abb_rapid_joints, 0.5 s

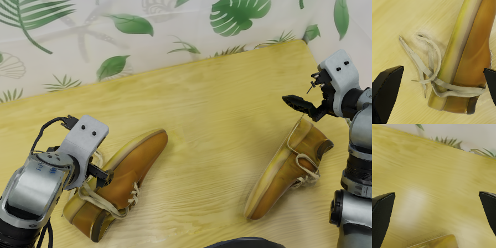R joints -52 -37 -25 4 -29 64 85, 374 -261 182, 72 35 -60, 41 -91 -4, 82. L joints -86 69 -43 -6 -62 92 -22, 317 182 160, 34 -16 -93, -66 -74 -12, 82. Camera 110 43 731, 40 -9 -91, -23 -97 0
T_ROB_R: MoveAbsJ [-51.7,-37.0,-24.5,4.0,-29.2,63.7,84.6], vmax, fine, tool0;
T_ROB_R: g_MoveTo 81.8;
T_ROB_L: MoveAbsJ [-86.1,68.8,-43.3,-5.6,-61.8,92.2,-21.8], vmax, fine, tool0;
T_ROB_L: g_MoveTo 81.8;

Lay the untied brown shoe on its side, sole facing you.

T_ROB_L: MoveAbsJ [-110.6,42.1,-82.7,16.9,-56.0,90.0,-35.6], vmax, fine, tool0;
